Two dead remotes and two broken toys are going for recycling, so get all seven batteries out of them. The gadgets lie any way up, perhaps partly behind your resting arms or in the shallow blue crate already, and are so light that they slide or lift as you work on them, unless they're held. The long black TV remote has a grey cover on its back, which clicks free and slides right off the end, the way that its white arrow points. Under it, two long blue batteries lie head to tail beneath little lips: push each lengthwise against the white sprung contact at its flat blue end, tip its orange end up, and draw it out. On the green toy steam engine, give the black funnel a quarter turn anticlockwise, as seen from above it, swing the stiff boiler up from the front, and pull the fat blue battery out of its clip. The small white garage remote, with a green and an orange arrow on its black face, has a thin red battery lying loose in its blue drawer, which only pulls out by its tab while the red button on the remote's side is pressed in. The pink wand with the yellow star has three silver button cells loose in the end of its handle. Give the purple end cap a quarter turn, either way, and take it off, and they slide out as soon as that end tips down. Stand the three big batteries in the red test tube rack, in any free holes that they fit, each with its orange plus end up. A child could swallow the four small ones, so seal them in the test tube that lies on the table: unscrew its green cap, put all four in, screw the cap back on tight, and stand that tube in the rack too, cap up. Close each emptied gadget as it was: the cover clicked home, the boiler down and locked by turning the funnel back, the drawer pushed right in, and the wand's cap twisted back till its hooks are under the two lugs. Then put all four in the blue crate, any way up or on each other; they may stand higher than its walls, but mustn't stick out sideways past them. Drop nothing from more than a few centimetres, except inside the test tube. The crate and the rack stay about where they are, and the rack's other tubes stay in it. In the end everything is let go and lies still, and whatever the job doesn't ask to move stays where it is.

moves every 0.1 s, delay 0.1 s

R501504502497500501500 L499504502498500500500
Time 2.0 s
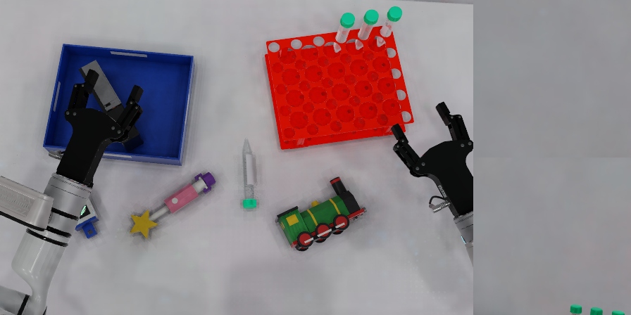C574 R565700321458497591591493542064e586656228 L460693333537489592591487462064e439655234

R503509503495501503500 L499507503497500499500
R504513505492501504500 L498508504496500499500
R504516506490501505500 L499507504495500499500
R504510506493501504500 L499503502495499499500
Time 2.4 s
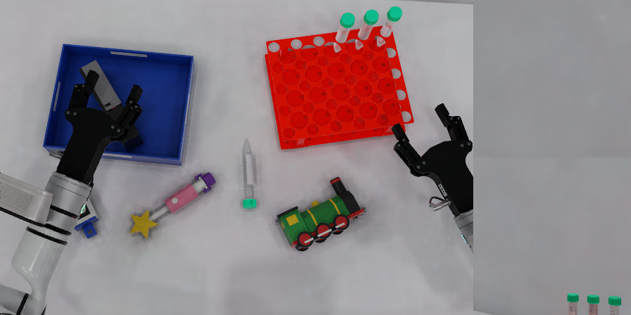C574 R567705323459504591591503541064e587654230 L460696334537494593591483463064e438652238

R502505503495500503500 L500497500495499499500
R500499501496500502500 L502482499496500498500
R499494500496501502500 L502477496497500499500
R496482499496501503500 L503479489488501501500
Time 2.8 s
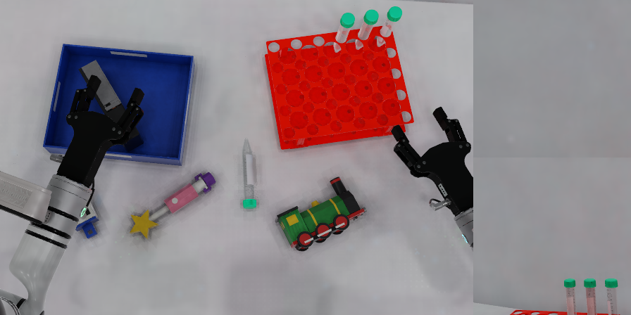C574 R566706323459509591591509540064e591649238 L461693331536500593591479465064e436640252

R498485499 L501486490488501501500
R497482498498500502500 L500480488483502502500
R492485492492493485500 L500488474475503503500
R488484488488485469500 L499487469473503504500
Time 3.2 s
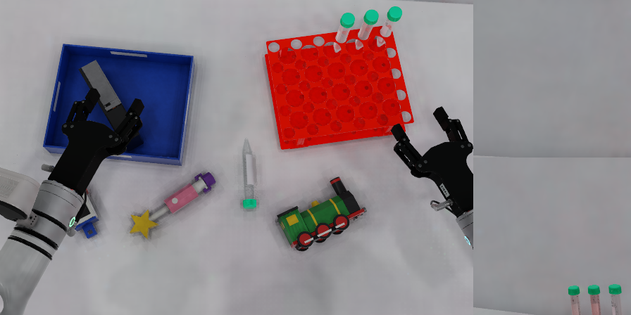C574 R564702319457519588590506542064e593633252 L461690323538528588591472469064e437619265

R487488487487479463500 L498495464472502505500
R484496484487476465500 L498497462472502505500
R479505479488472467500 L498499461472501505500
R477509477488470469500 L498499461472500506500
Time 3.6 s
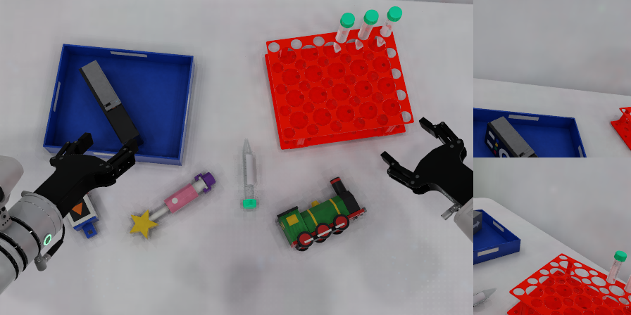C574 R558702311451559565566476571064e585605267 L460691305536565567593467481064e442591269

R476512475488467472500 L500499461472500506500
R475512475488464474500 L500497462473501507500
R477513475487461477500 L500496465475501507500
R477512476487460480500 L499495468477501508500
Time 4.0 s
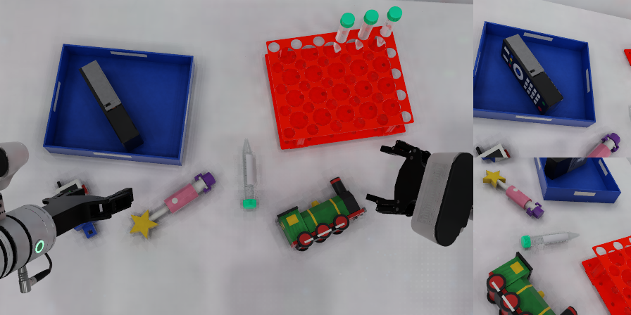C574 R549708299455585526515478596064e565592271 L459692288529589535595470497064e451570265

R482511480487460484500 L499496479484502506500
R484511482487461488500 L499496490491503504500e502486490
R491509488490471492500 L500498495496502502500
R495508490493482496500
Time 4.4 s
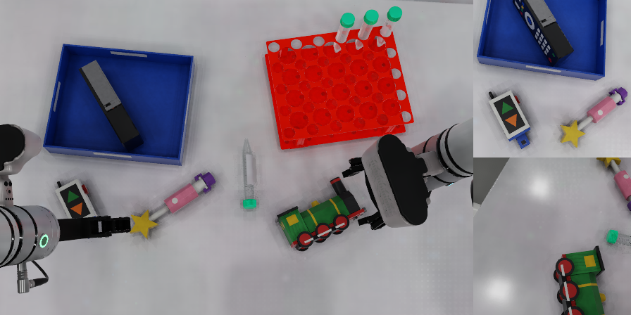C574 R543712293467594491464496593064e552596269 L459691281524595519597476501064e454561260

R499505494496492498500
R500502497499497499500
hold
hold
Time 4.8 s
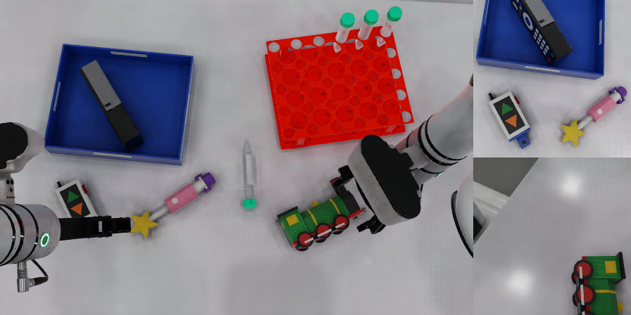C574 R542713292469594486458500591064e551600269 L459691281524595519597476501064e454560259

hold
hold
R499504500
R498507499
R495515498
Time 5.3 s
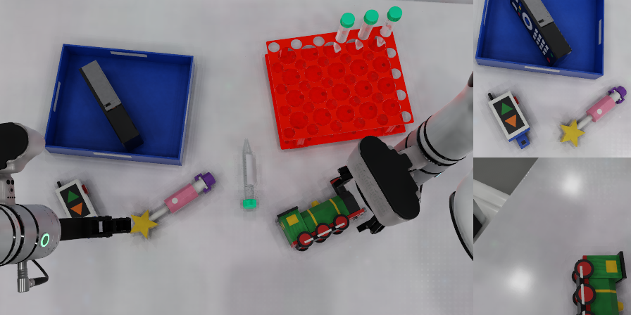C574 R542714292470594486457500590064e550601269 L459691281524595519597476500064e454560259

R493519497
R494516497
R495513497
R495512498
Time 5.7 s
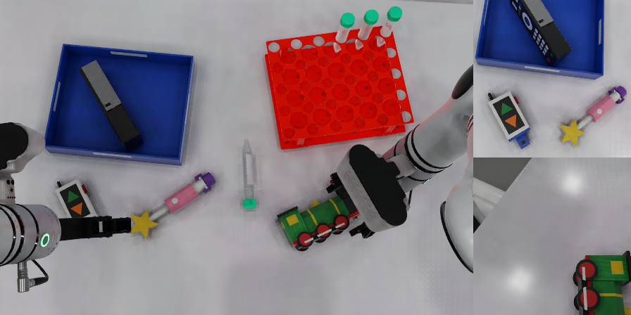C574 R540720291470594486457500590064e550605269 L459691281524595519597476500064e454560259

R496511497
R497509498
R497508498
R497506499499500501500
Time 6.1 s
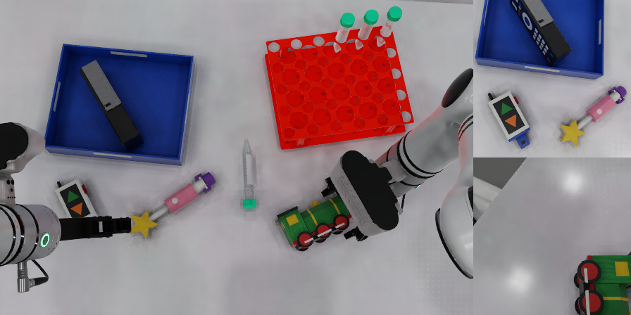C574 R539724291470594486457500590064e551608268 L459691281524595519597476500064e454560259

R497506499
R499507498
R499506497
R500504499500501500460
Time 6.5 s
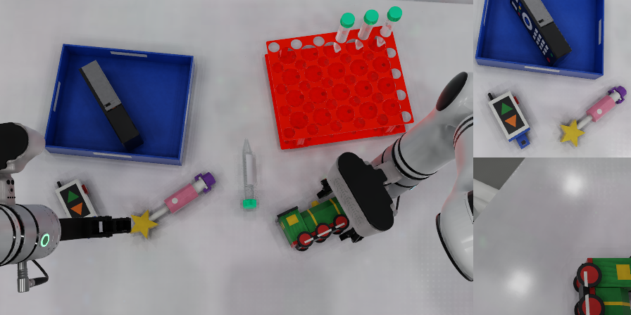C574 R538726290469594485457500590064e551610268 L459691281524595519597476500064e454560259

R500502500500501500460
R500501499500501500460
R500500499500500500460
R500500499500500500460
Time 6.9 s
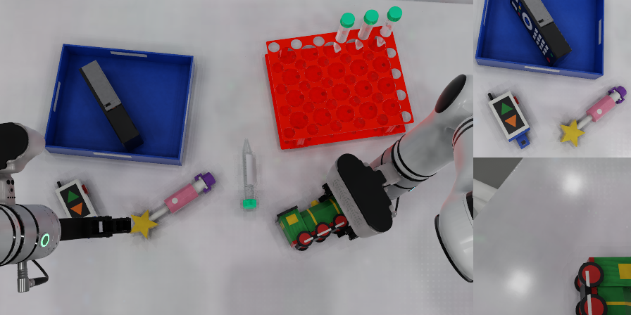C574 R538726290469594486458500591051e551611268 L459691281524595519597476500064e454560259

R500501499499500500460
hold
hold
hold
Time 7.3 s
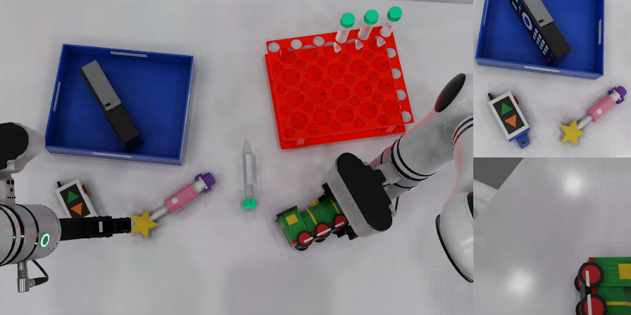C574 R538726290469594485457500590051e551611268 L459691281524595519597476500064e454560259

hold
R501497500
R501493500
R500482500
R498473502
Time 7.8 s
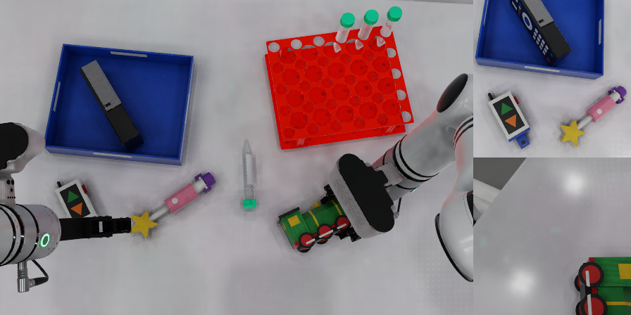C574 R539724289470594484457501590051e551608268 L459691281524595519597476500064e453560259

R493469503497508503490 L509496502507519499500
R490469502493515506490 L517492503514539498500
R486471501491518507490 L521489503517542497500
R482473500490518507490 L520488502519542498500
